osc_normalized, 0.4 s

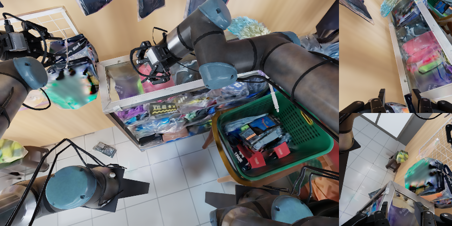R 378 167 259, -9 69 -71, 67 57 47, 47. L 426 454 304, 64 -35 -68, -75 -15 -64, 47. Camera 37 1 757, 38 9 -92, 14 -99 -4

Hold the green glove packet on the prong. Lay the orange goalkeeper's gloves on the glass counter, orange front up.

[0.004, 0.134, -0.039, 0.050, 0.042, -0.031, -0.07, 0.014, 0.026, -0.032, -0.096, 0.001, 0.065, 0.01]
